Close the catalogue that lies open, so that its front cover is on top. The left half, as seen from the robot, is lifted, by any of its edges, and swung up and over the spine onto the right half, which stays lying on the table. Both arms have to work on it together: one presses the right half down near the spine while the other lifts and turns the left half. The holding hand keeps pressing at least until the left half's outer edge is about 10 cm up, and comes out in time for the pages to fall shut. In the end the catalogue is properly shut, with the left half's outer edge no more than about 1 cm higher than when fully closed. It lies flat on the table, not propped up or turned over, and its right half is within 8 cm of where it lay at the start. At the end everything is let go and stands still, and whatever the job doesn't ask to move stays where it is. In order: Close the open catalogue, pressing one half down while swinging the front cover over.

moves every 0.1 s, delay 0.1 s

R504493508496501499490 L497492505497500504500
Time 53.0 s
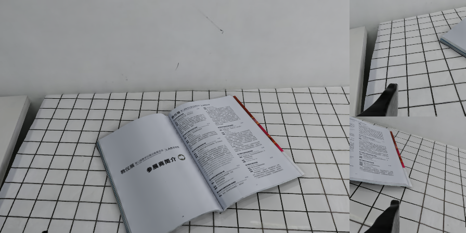C548 R575607294492531595596477516098 L433610294502532595598517492098

R508487516493502498490 L495485510495500508500
R508481529491502497485 L495478518493502512500
R507478539492501496490 L498475525492505515500
R505482534495500496495 L499480522494505513500
R499488536496499496489 L505485523494507512494
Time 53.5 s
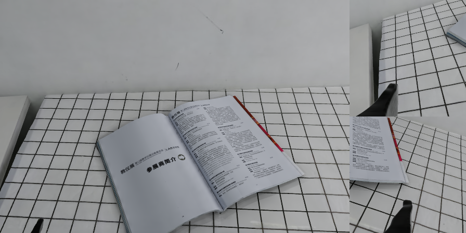C548 R578604303494546589596478518079 L432605300499543590594530487098

R494494539495497496489 L509490524492509512494
R494496534496497497495 L509492521493509510500
R489498534498496498490 L513495521494510511500
R484501535498495498490 L517498521493511511500
R485501531499495499495 L516499518495509509500
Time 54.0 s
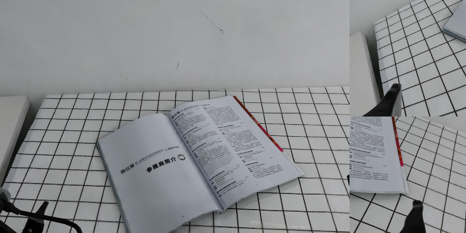C548 R574605316490555583594476526059 L436603308503554584586541470093

R481501531499495500490 L519500517495509509500
R476504531499493501490 L522504516493510510500
R478503527499494501495 L518504513494509509500
R475504526500493501489 L520506511494509510495
R471505526500491502490 L524508509493510510495
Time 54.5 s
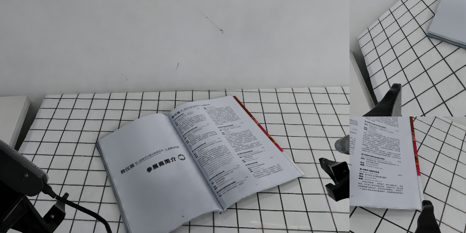C548 R567609325485560579591478534047 L443604313507560580576549457092

R474504522501492502495 L521506508494509509500
R470504522501491504490 L523506507495509511500
R465505522500490504490 L527507506496510512500
R468503519500491504495 L524506504497509511500
R466503519500490504489 L526505504498509512500
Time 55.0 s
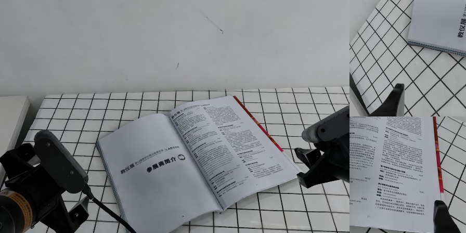C548 R555614334475562574588482545030 L454607316510567573558556441088

R463505519500489505489 L530506503498509514500
R466504516500491505495 L526504502499507512500
R464504516500490505490 L529504501501507512494
R461505517500489505490 L534504500503508514494
R466504515500491505495 L531502501504507512500
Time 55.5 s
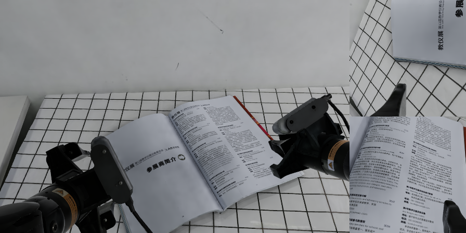C548 R545618340466563570583486554012 L466610316508570571541562433084

R465504515500490506490 L531502499505506512500
R465504516500490506490 L535503498506505512500
R465504516500490506500 L535503497506505512500
R465505516500489505500 L536505496508505512500
R466506517500489505500 L536507494508505512500
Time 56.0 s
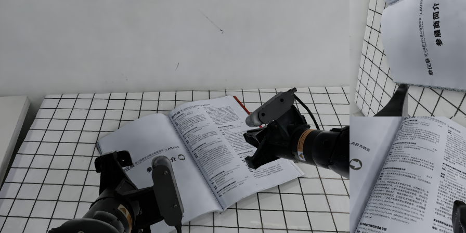C548 R531622347453562563576492564000 L482613314504567574519573434082

R467507517500489506500 L536508493509504512500
R469508518499489506500 L535511491509504512495
R472508517499489505500 L532513491509503512495
R476507516499490505500 L527513491508502510500
R480506513500492504500 L522511493507501509500
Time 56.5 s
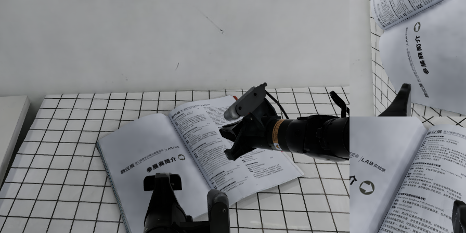C548 R521627354443560556568497573000 L495618310500560580502580440078

R487503509500494503500 L513505496506500505500
R490502508500496503500 L510504497505500504500
R492501508500496503500 L508504497505500504500
R492502508500496503500 L508505497504500504500
R493501507501496502500 L507505497504500504500
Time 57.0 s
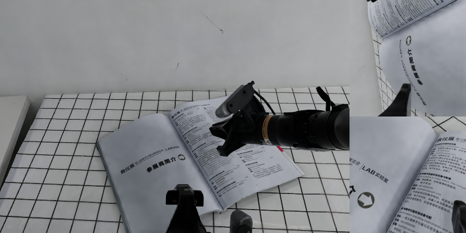C548 R517630357438559552564500577000 L501623308497556582495582443078

R494501506501496502500 L506504498504500503500
R494500505501497502500 L506503498504500503500
R494500506500497502500 L506502498504500503500
R494500506500497502500 L506502498504500503500
R495499504500497502500 L504500499503500502500
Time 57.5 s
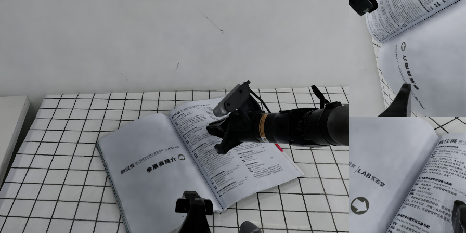C548 R515632360435558549561501579000 L504626307495554584489583446078

R497498502 L502499500503499501500
R497497501 L500497501
R498497501 L500497501
R497497501 L500497501
R497496501 L500497501
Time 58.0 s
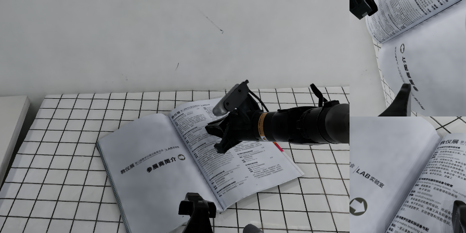C548 R515632360435558548560501580000 L504626306494554584489584446078

R498497501 L500498501
R499498500
hold
hold
hold
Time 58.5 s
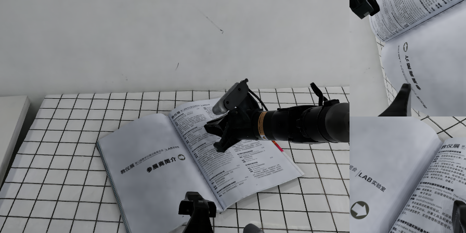C548 R515631360434557548559501580000 L504626307494552585489585448078

R497503500 L500506500
R495507500 L500512501499501502500
R495512500 L500518503499501503500
R497514500 L500521505499501504500
R497513500 L500522507498500503500
R497511499 L499521509
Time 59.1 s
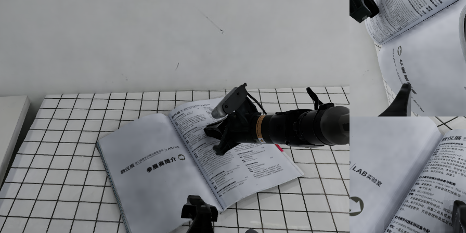C548 R515635361434558548560502580000 L505630307493551586485584448078

R497511499 L499515518
R498513498 L498509525
R498512497 L498505527
R499512497 L499504525
R500512496 L499504518
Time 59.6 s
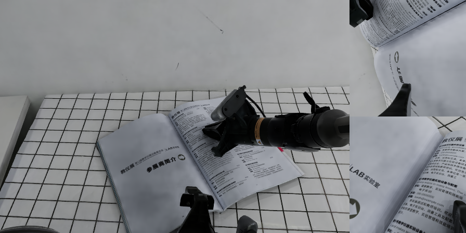C548 R514636362433555549560501580000 L504635315492552585485584448078

R500512496 L500504513
R500512496498499498500 L501502507499502503500
R501512496498499498500 L502499503499503505500
R501511496 L504494501499506511484
R501511496 L506489500499509516484
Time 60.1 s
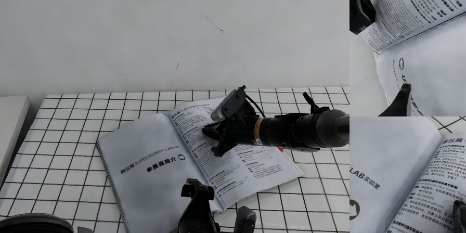C548 R513636362432555549559501580000 L504636319492552585482583447074

R501511496 L507484501500510519476
R501511496498500498500 L508480504501510518483
R501511496 L506479505502508515491
R501511496498500498500 L507478506503507512484
R501511496 L508477507503506510485
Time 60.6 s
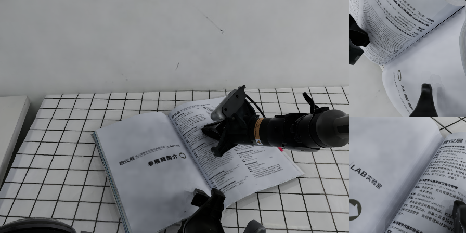C548 R513636362432554549559501581000 L507636317491554583457574448045

R501510496 L509476508503506509491
R501510496 L509476509502506509500
R501510496 L507479508502504506500
R501510495 L504482507502502503500
R501510495498500498500 L502485506
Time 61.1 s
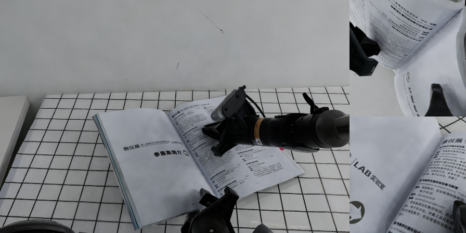C548 R514636362432554550560501580000 L510632317491553584444567451033

R501510495498500498500 L501486506
R501510495498500498500 L501486506
R501510495498500498500 L501486506
R501510495497500498500 L500488505
R501510495497500498500 L498491504
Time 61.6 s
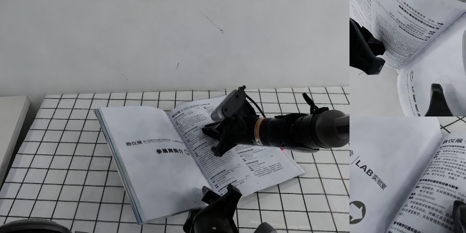C548 R514636362432554550560500580000 L511631317492553584444567452033

R500509495 L497495503
R500508495 L497498503
R500508495 L497499502
R500507495 L497499502
R500507495 L497499502
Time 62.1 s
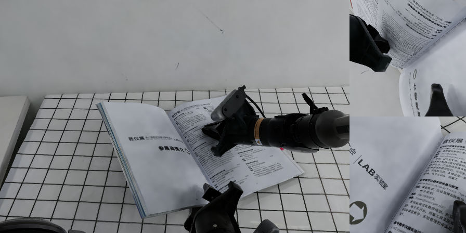C548 R513636362432554550560501580000 L511629318492553585445568452033

R500508495 L497499502
R500507495 L498500501
R500507495 L498500501
R501507496
R501506496
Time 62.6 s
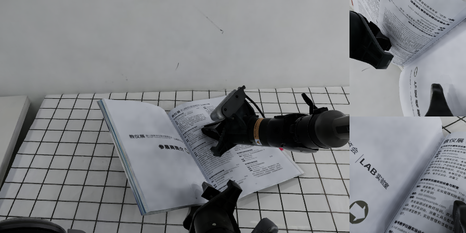C548 R513636362432554550560501580000 L510629318491552585445568453033

R500505497
R500505497
R500505497
R501505497
R501505497
R501505497
R500505497
R501505497
R501505497
R501506497 L503494500498504506489
R500507497 L507487501496508513489
R504499499500500499500 L513480503495510517493
R509491501501501500500 L518475505494511518500
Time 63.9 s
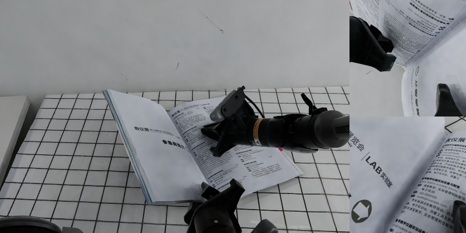C548 R513637362432554550560502580000 L511627319491553584436562454023

R518480506502503501500 L521479506494510516506
R526470512504506503500 L525486505493510514507
R529464516505507504500 L526495501493510511500
R534457523508509506500 L528504499493510510507
R535447527510510507500 L529510498493510510507
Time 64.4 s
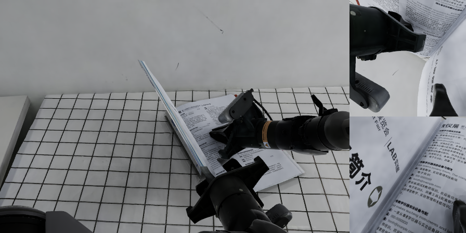C548 R521638361436558550563503578000 L517616325488554583418542461031

R534438530513509509500 L530514498492511511500
R523441526512507509500 L525515496493509507500
R523441525512507510500 L524517495493509507506
R526439526513507511500 L524519496494509508506
R529434527514508512500 L526521496493510510500
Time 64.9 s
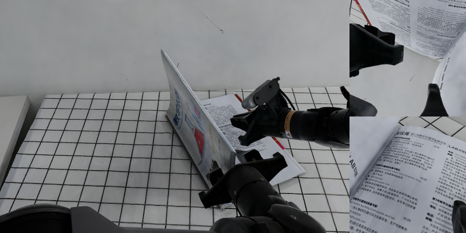C548 R531631367439554558570501572000 L523616327488555582410530467039

R524439524513507510500 L521520494494508507500
R525438524513507510520 L520522495493508507509
R528436525514507510520 L520525496493508508509
R532432528515508511513 L522528498493510510505
R524437524515506510500 L518526496494508507500
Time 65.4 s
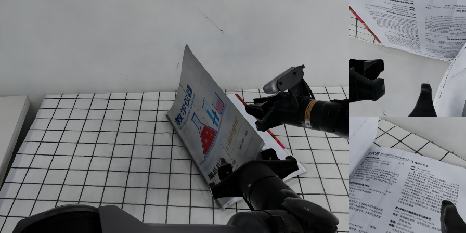C548 R542624372442548566576503565019 L528619330488556582404515475049

R514443519514504508500 L514523493494505503500
R518440520514505508520 L515525495493506504510
R526434524515507509520 L519530497492508508510
R530431525516507510510 L520531498492509510505
R523437521515506508520 L520535498490510512512
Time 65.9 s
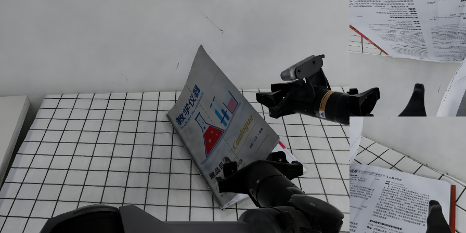C548 R551617378446541573581503558039 L532623332487558581401501483059

R513445514513503507520 L519539498488511514511
R506449510512501506529 L515544498486512514528
R504451509512501505520 L511548497484513514523
R503451509512501505530 L509540494483511510517
R503451509512500504521 L510529491482509507506
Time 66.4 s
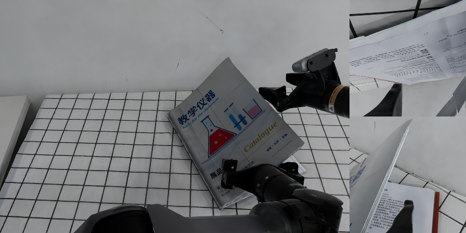C548 R554615379447539575583504556082 L534634334485565575402480497093

R503459508510500504510 L511518482487506502500
R503475505507500503500 L513510474492503499500
R502491502 L514497473496502496500
L514487474497503495500
L514489479498503494500
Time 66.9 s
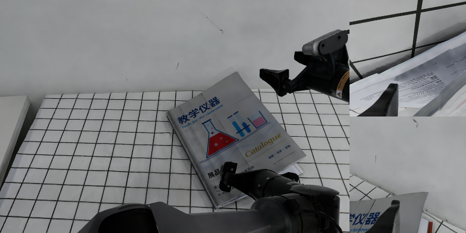C548 R554603382445528579583503556097 L535637329484573567404474505098

L513485485499503493500
L511486489499503494500
L512490489499504495500
L512493489498504495500
L512497488498504496500
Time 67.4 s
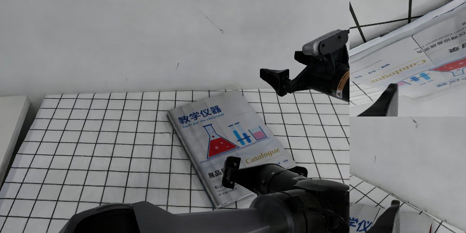C548 R554603382446528579583502556097 L535628328488572568402479505098

L513499488498505496500
L513500488498505496500
L513501489498505496500
L514500489498505496500
L515502489498505496500
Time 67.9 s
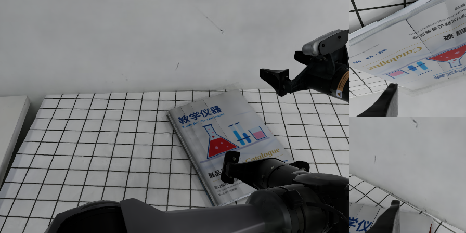C548 R554603382446528579583502556097 L535623328490572569402480506098

L515505489497504496500
L515507489497504497500
L515508489497504497500
L515508489497504496500
L515508489497504496500
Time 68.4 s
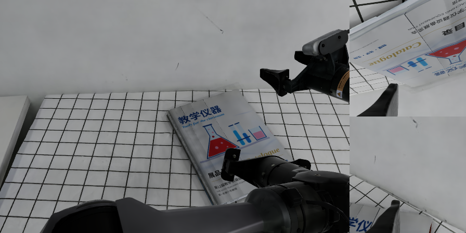C548 R554603382446528579583502556097 L535622328490572569402480507098

L513508491498503496500
L511506492498502497500
L508505494
L504504496
L501503499
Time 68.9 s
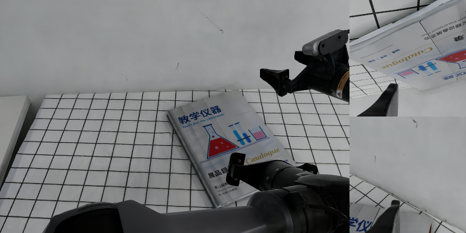C548 R554603382446528579583502556097 L538623326494573568402484510098

hold
hold
hold
hold
hold
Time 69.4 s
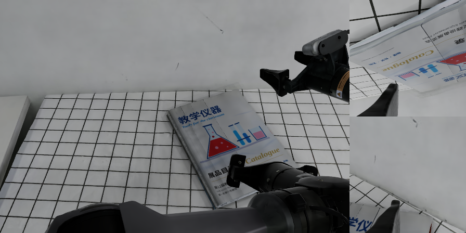C548 R554603382446529579583502556097 L538624326494574567402484509098

hold
hold
hold
hold
hold
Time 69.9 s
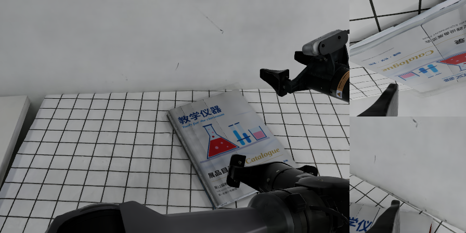C548 R554603382446529579583502556097 L538624326494574567402484509098

hold
hold
hold
hold
hold
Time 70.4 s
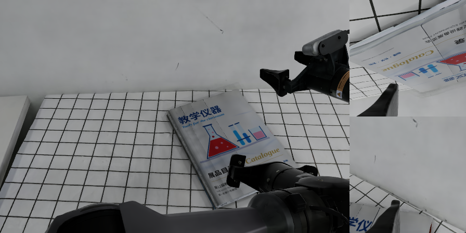C548 R554603382446529579583502556097 L538624326494574567402484509098

done
